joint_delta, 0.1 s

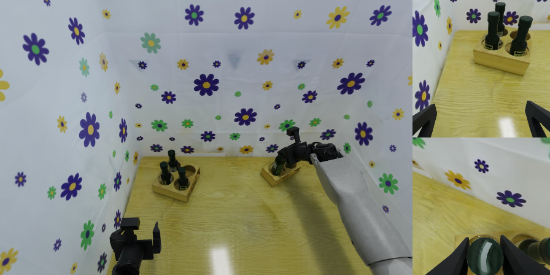R joints -23 -23 11 75 -7 -41 30, 767 -277 167, 69 34 -64, 43 -90 -1, 31. L joints -31 3 3 -125 3 27 -1, 441 259 172, 92 4 -40, 3 -100 -2, 89. Torso joints -240. Base. Camera 156 62 808, 74 -1 -67, -1 -100 0

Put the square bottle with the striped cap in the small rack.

R502502501492501509498483 B500500500
